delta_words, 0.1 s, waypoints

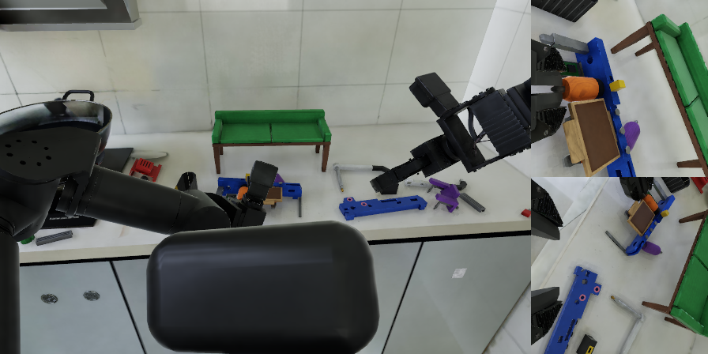R 253 389 572, -36 77 53, 83 0 56, 55. L -60 529 668, -10 46 88, 94 34 -7, 8. Camera 562, 0 55 83, 100 0 0

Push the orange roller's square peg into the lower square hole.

R up 1 away 1 open 1 L left 2 up 2 away 2 tipaway 0 open 11
